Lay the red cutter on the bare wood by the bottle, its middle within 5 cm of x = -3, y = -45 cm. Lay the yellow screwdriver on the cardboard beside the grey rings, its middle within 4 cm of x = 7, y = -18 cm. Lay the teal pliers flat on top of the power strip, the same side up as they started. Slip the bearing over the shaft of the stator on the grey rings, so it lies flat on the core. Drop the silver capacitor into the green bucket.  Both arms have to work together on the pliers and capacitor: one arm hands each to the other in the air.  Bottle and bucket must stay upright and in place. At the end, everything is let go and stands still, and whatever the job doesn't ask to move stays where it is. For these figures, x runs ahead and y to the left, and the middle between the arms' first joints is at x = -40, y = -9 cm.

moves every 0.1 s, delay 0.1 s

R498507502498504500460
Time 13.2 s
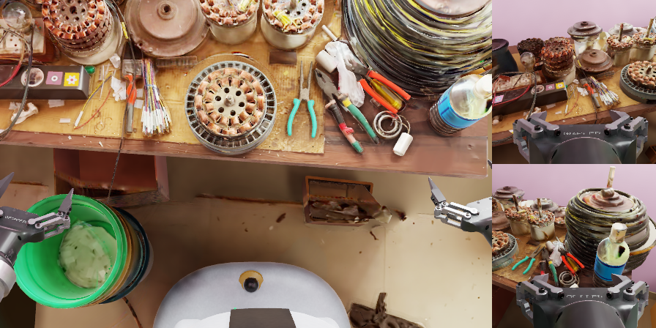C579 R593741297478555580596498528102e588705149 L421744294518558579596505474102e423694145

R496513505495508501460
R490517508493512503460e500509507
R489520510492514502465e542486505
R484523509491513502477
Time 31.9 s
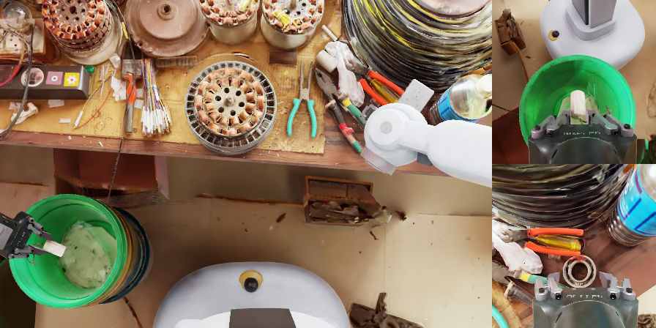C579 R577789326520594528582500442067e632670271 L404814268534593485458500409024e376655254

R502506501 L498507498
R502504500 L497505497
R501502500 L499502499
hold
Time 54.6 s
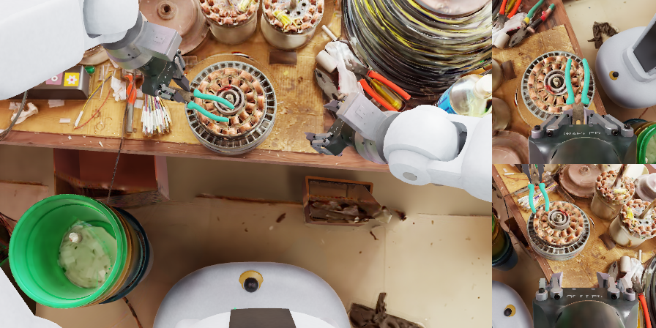C579 R537753319466587536559490580057e634638267 L477757332530594486462499408019e412627287

R519505503500503496500e496488501 L479499508501496500490
R520505503500503496500e495485502 L480499507500497500490
R527507504500503494500 L472499509500495500490
R531509504500504493500 L462501512501493501490
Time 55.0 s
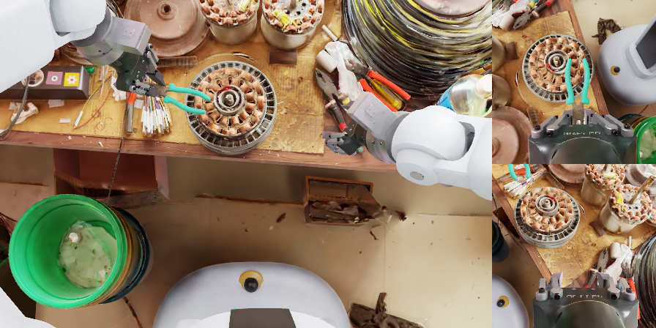C579 R547756320474589537562486577057e634634266 L464757335531595489470499405019e405629283

R520506504500503495500 L477500508501496500490
R519507504499503496500e493488505 L479500508500497500490
R525510506500503495500e491486507 L472501509500496500490
R530511507500504494500 L462503511500494500490
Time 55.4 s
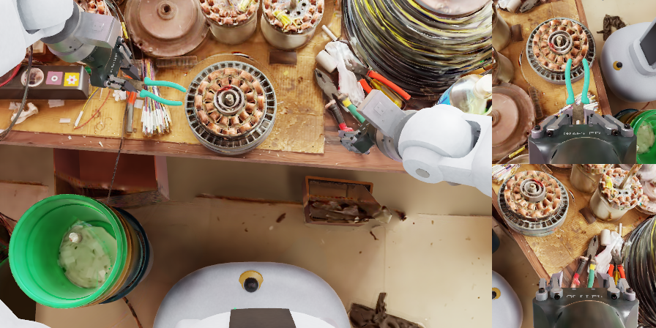C579 R555759322481591537564482575057e633632266 L454758338531595492475499403019e401629280

R520508504500503496500 L476502506500496500490
R518508506500502496500 L478503508501497501490
R523512507500503495500e491492509 L472504509500496500490
R528515508500503495500e489492511 L462506511500494501490e487511493
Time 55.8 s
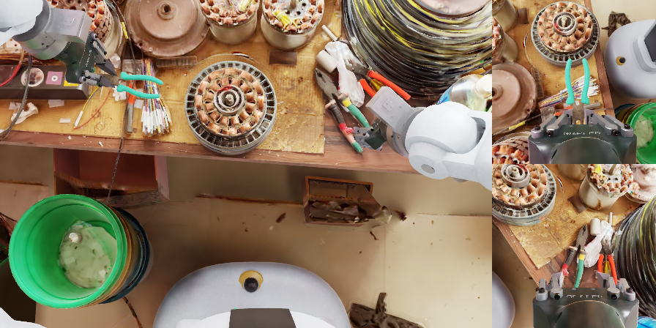C579 R561762323487592538565480573057e632631267 L445759340531595493480499402019e398631278

R520509506500502496500 L476504507500496501490
R518510507500502496500 L480503508501497500490
R521513509500502496500 L474505510501497500490
R526517511499503496500 L463508510500495500490
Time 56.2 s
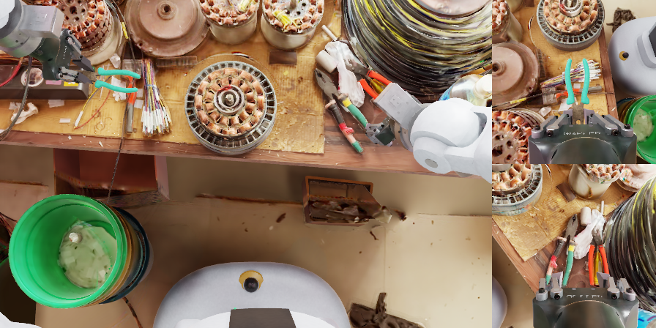C579 R570767327493592538566476571057e628629271 L432761343531595495486500401019e394635276

R517511507499502497500e491497509 L476505506500497500490
R514510507e490497510 L478504507500497500490
R515510507500501497500 L478505508500497500490
R517511507500502497500 L474506508501496501490
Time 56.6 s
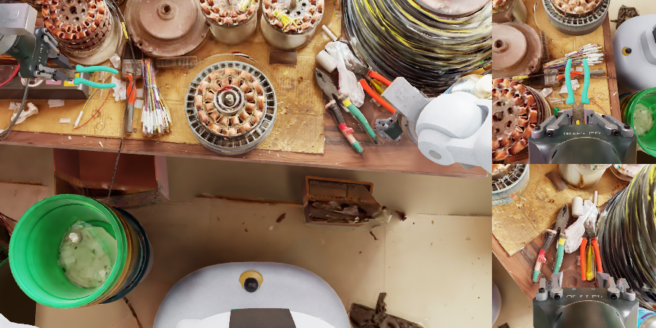C579 R575771330496593537567475570057e626629274 L422764346531595496490499400019e393638276

R513510505 L479504506
R511508504500501498500 L485503505500498500490
R510506504 L488503504
R508505503 L490502504
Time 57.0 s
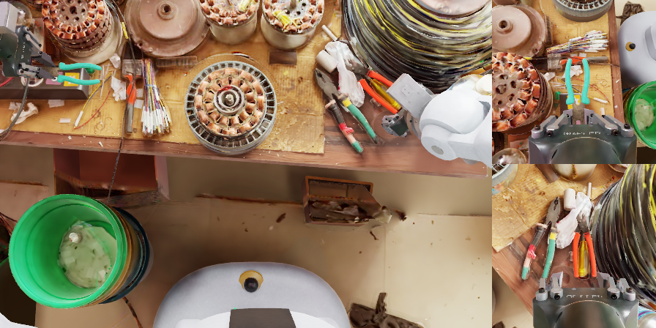C579 R578774332498593537567474569057e625631275 L415766347531595497493499400019e393640276

R507505503e494499506 L492501504500499500490
R506505502500501499500e493498506 L493500503
R507503502 L494500503
R507503503 L495500503501499500490
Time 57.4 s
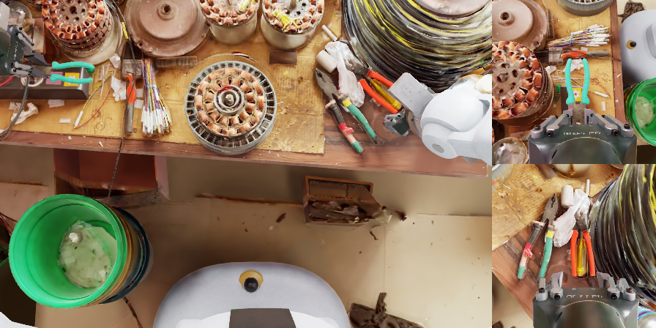C579 R580775333499593537567473569057e624630277 L412766348530595497494499400019e393641276

R507503502500501498500 L495501503
R506503501 L495501502
R504502501 L496500501
R503502502
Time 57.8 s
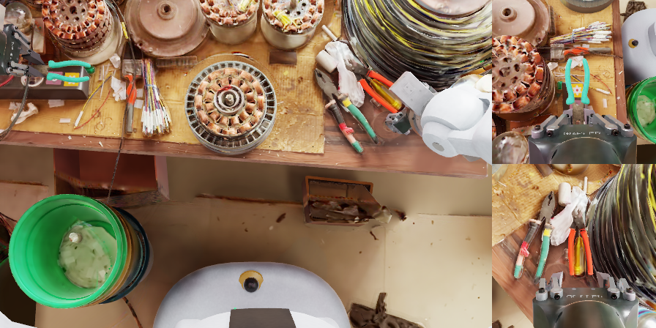C579 R581776333500593537567473569057e623631277 L410767348530595498495500400019e392642276

R503501501
R503501501
R503501501
R503501501
R502501500
hold
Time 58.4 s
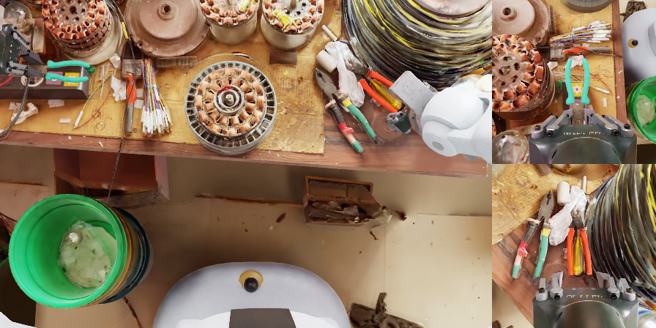C579 R581776333500593537567472569057e623631277 L410767348530595498495500400019e392642276

hold
hold
R502509503501500499500 L500507501
R504517505502499498500 L499514502500499500490
R502513503 L499512501
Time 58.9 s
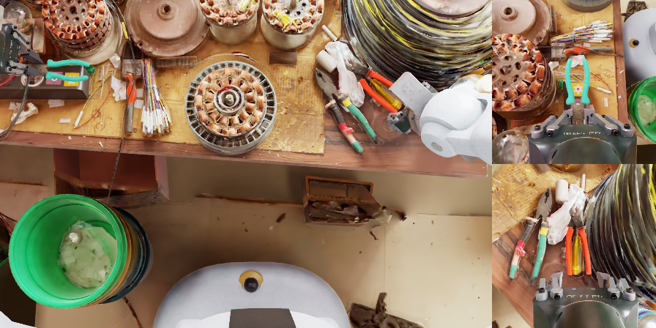C579 R582779334501592538567471568057e623632278 L410768349530595498496500400019e393642276

R501511504 L499508501
R500511507 L500508502
R501512506 L500510500
R500510505501500499500 L500508500
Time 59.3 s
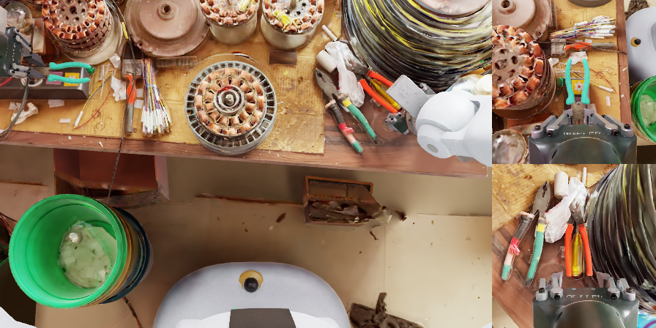C579 R583784336502592539566470568057e621636281 L409772349530595498496500400019e394645278

R499506503 L500504501
R498505502e503507499 L501504501
R499504503e503507499 L501505500
R500505503 L501506499
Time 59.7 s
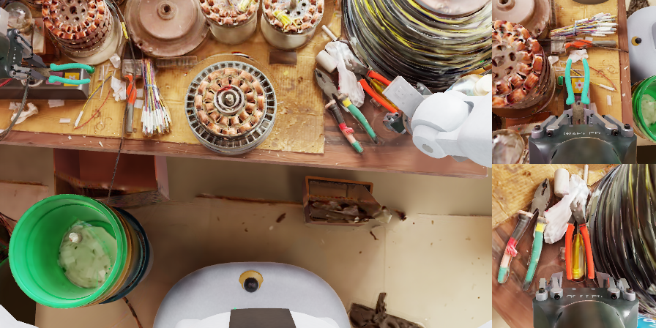C579 R583787337503592540566469568057e620639283 L409774349530595499496500400019e394646279

R500505504 L500506500
R499505504 L501506500
R499504503 L501505500
R498502502 L501503500
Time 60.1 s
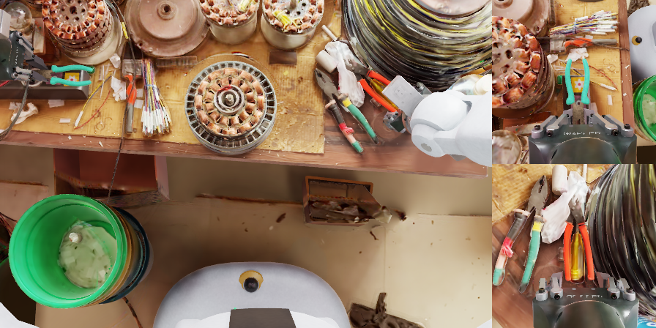C579 R583789338503592540566468568057e620641283 L409776349530595499496500400019e394647279

R498500501
R498500501
hold
hold
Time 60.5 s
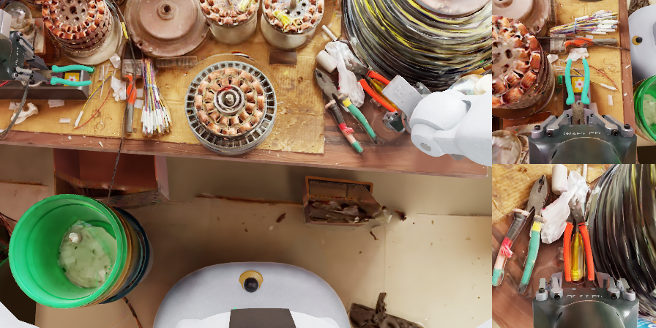C579 R583789338503592540566468568057e620642283 L409776349530595499496500400019e395648279

hold
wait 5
R500500500500500500460 L500500500500500499526
R500500500500500500460 L500500500500500499526
R500500500500500500460 L499500500500500500522
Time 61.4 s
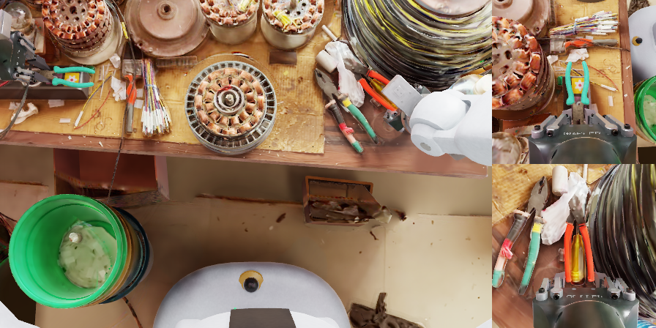C579 R583789338503592540566468568048e620642284 L410776349531595499496500400029e395648279

R500500500500500500460 L499499500500500500507
R500500500500500500460
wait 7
R499486498 L500494500
R498472496 L500488500
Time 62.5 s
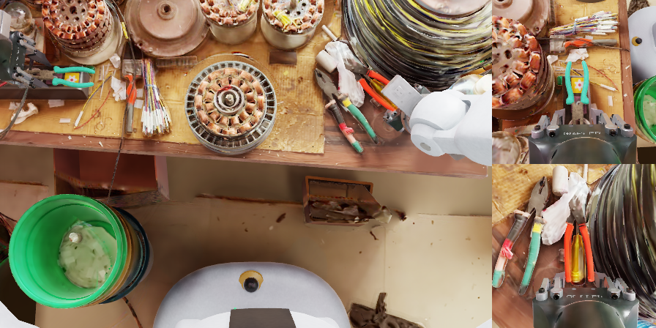C579 R583788338503592539566469568048e621640282 L409775349531595499496500400044e394647279

R497472484500496501490 L500485499
R498480472499492501490 L501486497
R499487466498492501490e519488475 L501487497
R500490467499491501490e520492474 L502487495
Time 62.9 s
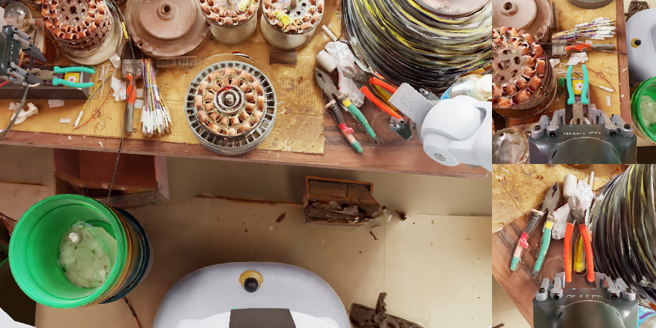C579 R582779329499592539559469574048e626633275 L410769349531595499496500400044e393643276

R502493463499491502490 L501485492
R503495461498491502490 L502484490
R510497465497490502490 L503486487
R518499468497489502490 L504487484
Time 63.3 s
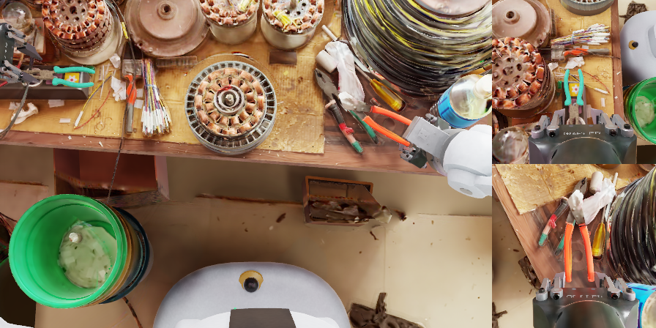C579 R584777317492593537549472582048e632630267 L410763347531595499496500400044e390639273

R521500474497490501490e514493472 L504490484
R526503482496491501490e512497476 L505490484
R533505491495492502490 L505490483
R539506496495492501490 L505489483
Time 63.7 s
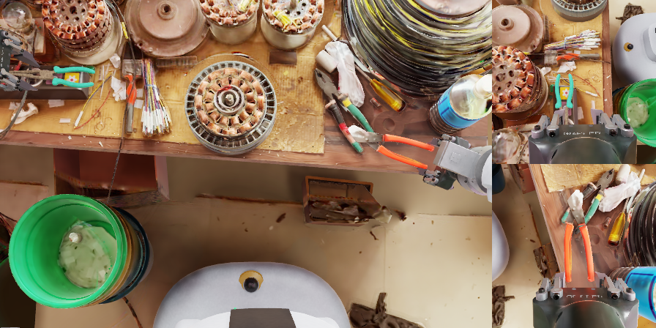C579 R592778307484594529536479591048e637627258 L410758341531595499496500400044e386635267

R540507499496492501490e509505486 L505490484
R540507500496491501490e511511485 L504490484
R539507502496493501490 L504491484
R525504503498496500490 L504495490
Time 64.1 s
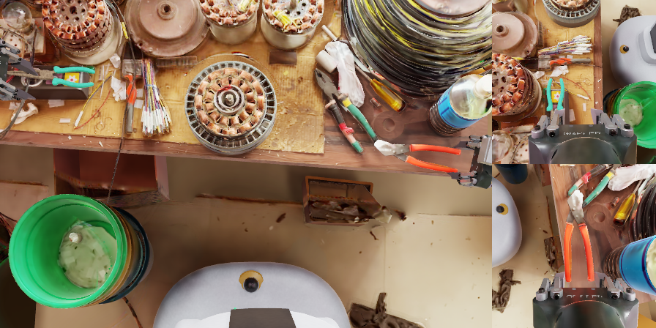C579 R608781305477596518522487597048e640629253 L412752335531595499496500400044e383632260

R519509503498497500490e507514495 L503496491
R515512503497495501490e507519497 L502495490
R517512506498497501490 L502495491
R514509505498497501490 L503497492
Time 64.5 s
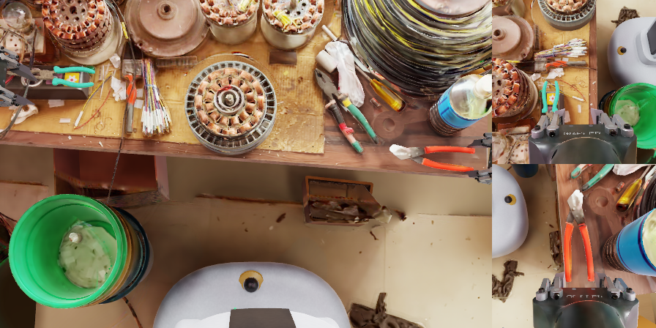C579 R614784306476596514517490598048e641633253 L413751333531595499496500400044e381631256

R509510503 L501498494
R505509504e501510503 L501499494
R502508502500499500490e502509501 L501499496
R502506502 L501499496
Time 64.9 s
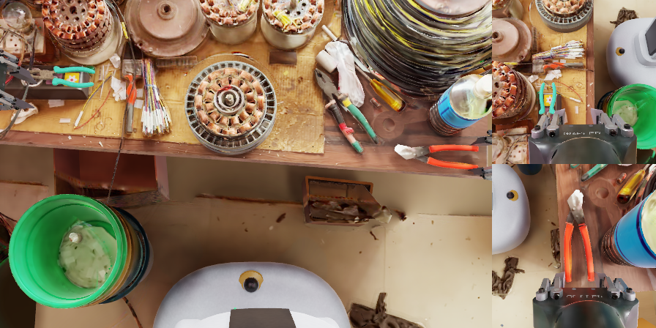C579 R617788308475596511514492599048e641636256 L413749331531595499496500400044e380631254

R502506502 L500499496
R501506502499499500490 L500500496
R501506502 L501500496
R501504502 L501500497
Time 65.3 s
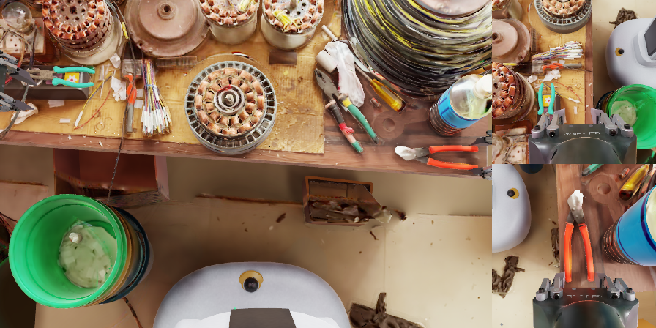C579 R618790308475596510513493599048e640638258 L413749330531595499496500400044e379631253

L501500498
L500501498
R499499502 L500501498
hold
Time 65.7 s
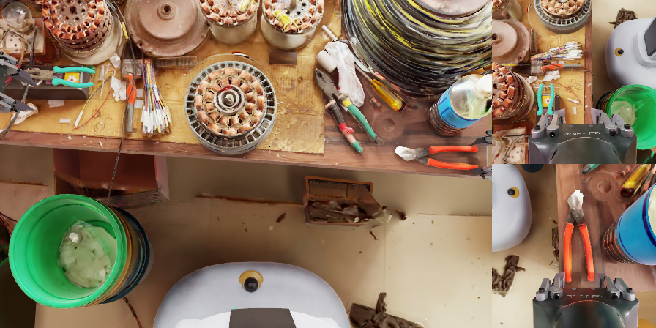C579 R618791308475596510513493599048e640639259 L413748329531595499496500400044e379631253

hold
hold
hold
R500500500500500500514
R500500500500500500513
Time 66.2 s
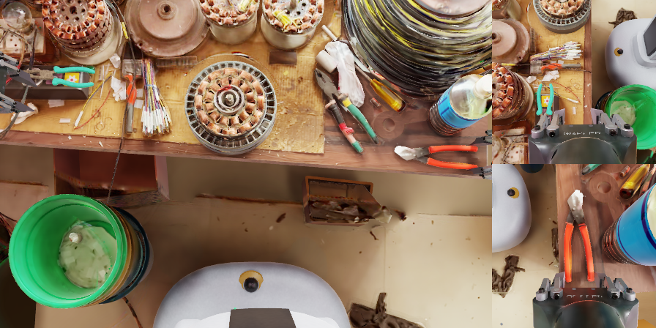C579 R618791308475596510513493599048e640639259 L413749329531595499496500400044e379631253

R500500500500500500510
R500499500
R500486497501502500500
R499473492502504499500
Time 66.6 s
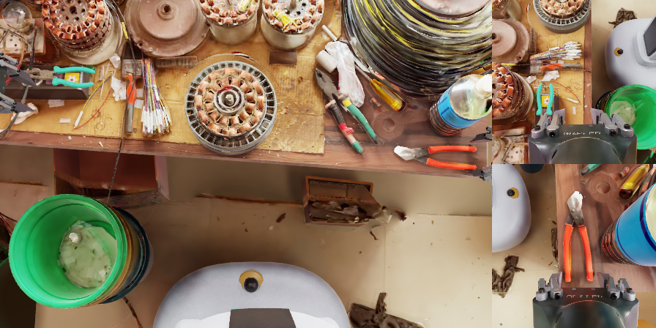C579 R618789309476596511514492599059e641638255 L413749329531595499496500400044e379631253

R481471489504509498500
R462473490506512497500e516496451
R452482492505511498500e513507463
R452489499505509500500
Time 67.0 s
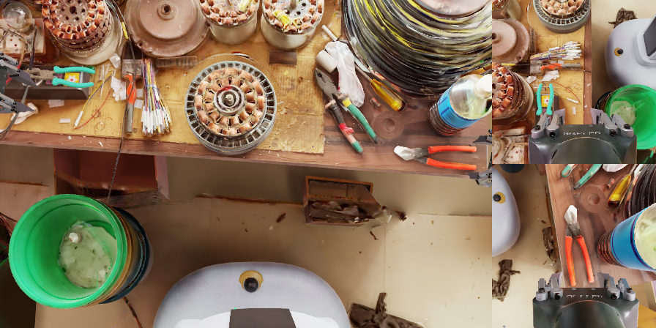C579 R610779306484596521529484594059e645634244 L413749329531595499496500400044e379631253

R456492501504508499500
R459495502503508499500
R458496505503508499500
R461496507503508498500
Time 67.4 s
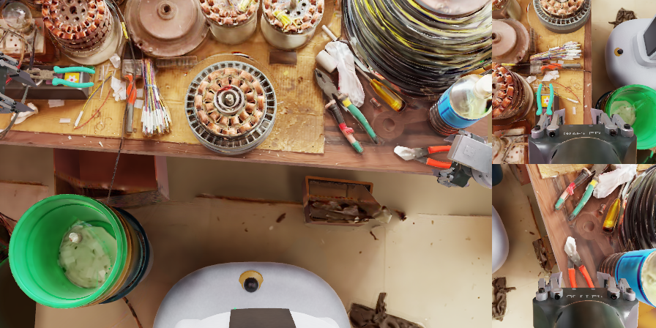C579 R596776308489595529540478589059e646638243 L413749329531595499496500400044e379631253

R468498515502509499500
R475500524500510500500
R482501529500510500500e479496544
R490502531500508500500e478491540
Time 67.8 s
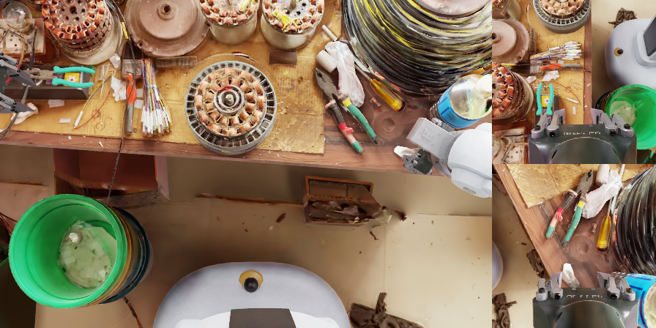C579 R583775317495595532555476580059e641640256 L413749329531595499496500400044e379631253

R499503529499506500500
R503503526499506500500
R501502520499505500500e484492521
R500502514499504500500e483488521
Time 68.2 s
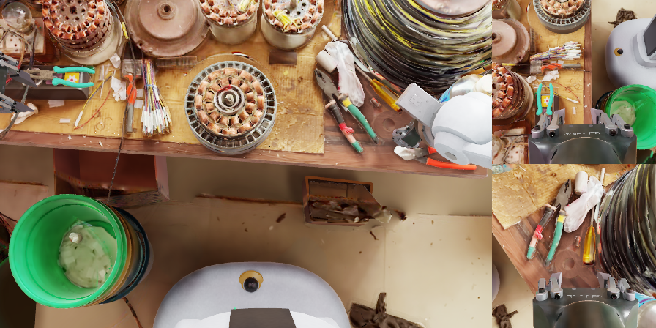C579 R582776326497595531561477576059e635638266 L413749329531595499496500400044e379631253

R503501512499502500500
R504502510499502500500
R502502508500503500500e487492513
R500502506e485489514
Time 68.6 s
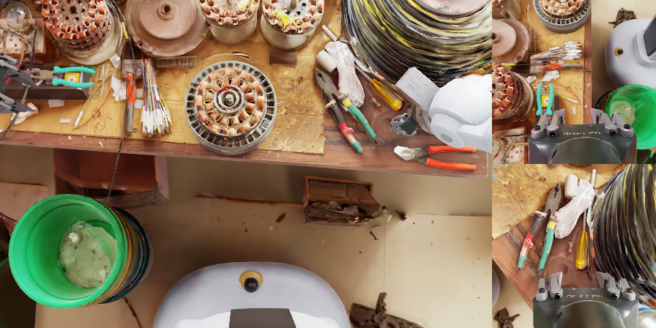C579 R582777331498595530565479573059e630636272 L413749329531595499496500400044e379631253

R503501506499501499500
R503501506
R501501506500501500500
R500501503e489492509
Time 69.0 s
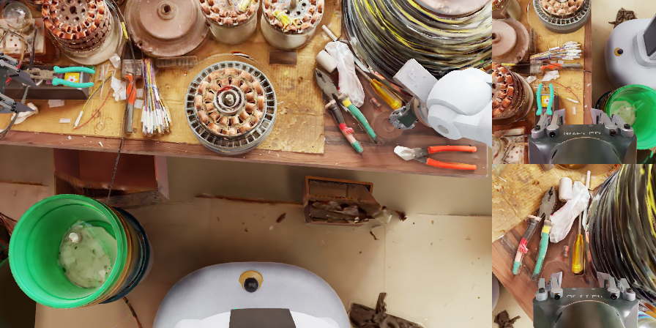C579 R582777334498595530566478572059e626633276 L413749329531595499496500400044e379631253

Re489492508
R503500500
R502501499
hold
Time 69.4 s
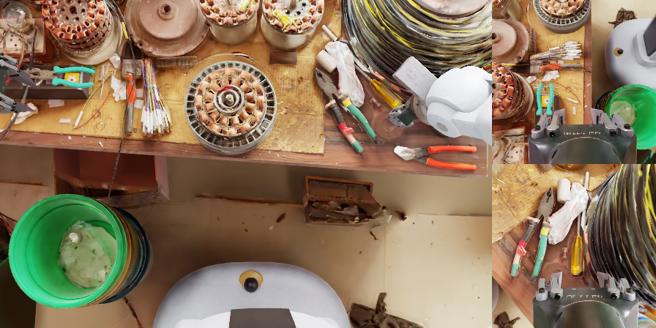C579 R582777335499595530566478572059e623631278 L413749329531595499496500400044e379631253

hold
hold
R499509503501501501481
R497518506502502503481
R499514504501502502486
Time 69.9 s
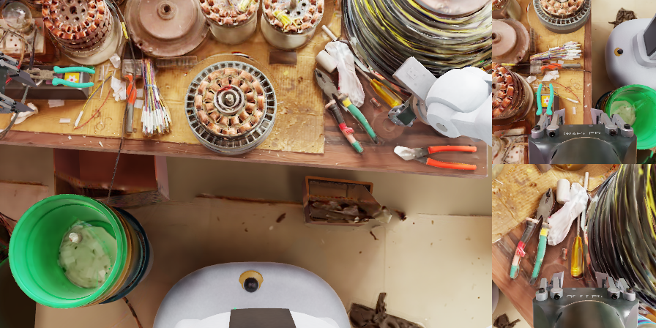C579 R581780336497595531568479571043e623633279 L413749329531595499496500400044e379631253

R500512504
R499512507501500500500
R499513506501500501500
R499510505
